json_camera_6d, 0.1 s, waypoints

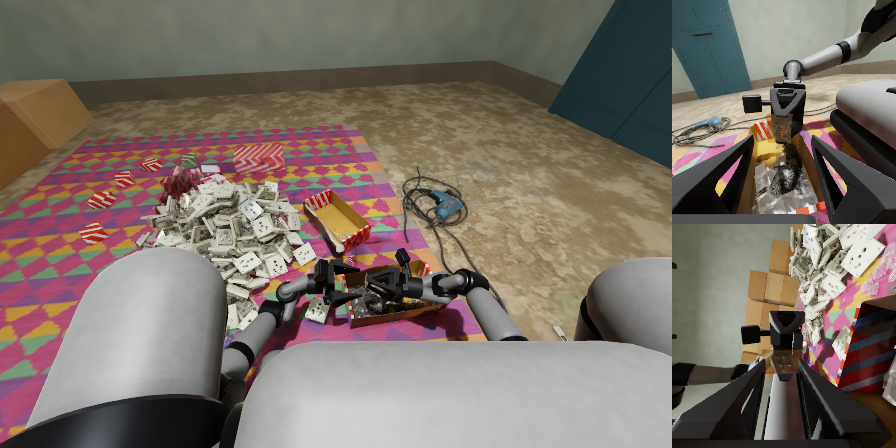R 93 158 644, -99 -12 7, -1 57 82, 39. L 58 161 647, 100 -4 -4, 1 81 -58, 69. Base. Camera 765, -1 -70 -72
{"right": {"position": [0.093, 0.158, 0.644], "rotation": [0.139, -0.815, 0.563, -0.009, 0.567, 0.824], "gripper": 0.039}, "left": {"position": [0.058, 0.161, 0.647], "rotation": [-0.058, -0.578, -0.814, 0.006, 0.815, -0.579], "gripper": 0.069}, "base": [0.000, 0.000, 0.000]}

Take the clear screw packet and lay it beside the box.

{"right": {"position": [0.093, 0.156, 0.645], "rotation": [0.139, -0.818, 0.558, -0.007, 0.563, 0.827], "gripper": 0.032}, "left": {"position": [0.066, 0.163, 0.647], "rotation": [-0.065, -0.586, -0.808, -0.004, 0.810, -0.587], "gripper": 0.070}, "base": [0.000, 0.000, -0.001]}
